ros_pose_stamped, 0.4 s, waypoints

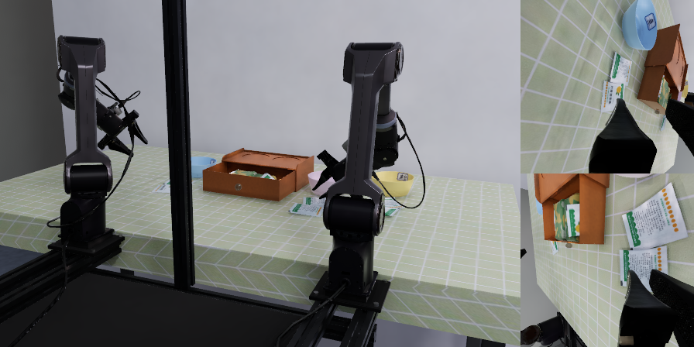R 339 -130 59, 25 72 -64, 2 -67 -74, 19. L 338 415 125, 52 -47 -72, 29 -69 66, 50. Camera -841 -483 419, 89 39 -25, 40 -92 0
right_pose: {position: {x: 0.3389, y: -0.1304, z: 0.0593}, orientation: {x: -0.906, y: 0.040, z: -0.120, w: 0.405}}
right_gripper: {position: 0.0189}
left_pose: {position: {x: 0.3385, y: 0.4152, z: 0.1254}, orientation: {x: 0.897, y: 0.233, z: 0.206, w: 0.314}}
left_gripper: {position: 0.0496}

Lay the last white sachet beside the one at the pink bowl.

right_pose: {position: {x: 0.3370, y: -0.1396, z: 0.0514}, orientation: {x: -0.903, y: 0.040, z: -0.116, w: 0.412}}
right_gripper: {position: 0.0500}
left_pose: {position: {x: 0.3386, y: 0.4152, z: 0.1254}, orientation: {x: 0.897, y: 0.234, z: 0.205, w: 0.315}}
left_gripper: {position: 0.0497}
